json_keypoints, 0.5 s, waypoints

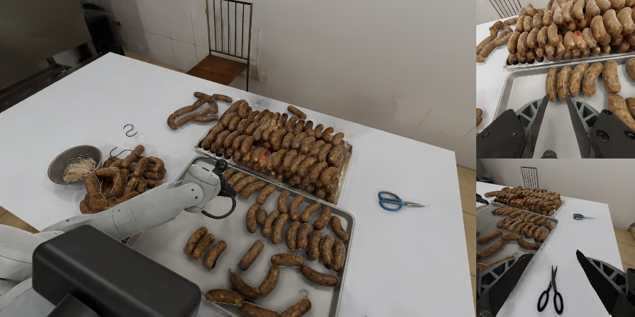R 262 -405 184, 77 30 -57, 38 -92 2, 82. L 474 158 101, 62 12 -77, -2 -98 -17, 34. Camera 76 -101 787, 58 28 -77, 44 -90 0
{"right": {"points": [170.0, -442.0, 252.4, 242.4, -358.3, 183.4, 281.5, -452.7, 185.5]}, "left": {"points": [399.2, 143.8, 193.5, 473.1, 131.9, 96.0, 474.4, 184.7, 105.2]}}

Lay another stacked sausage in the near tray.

{"left": {"points": [606.9, 117.7, 193.1, 684.4, 127.2, 98.2, 682.2, 177.3, 116.3]}}
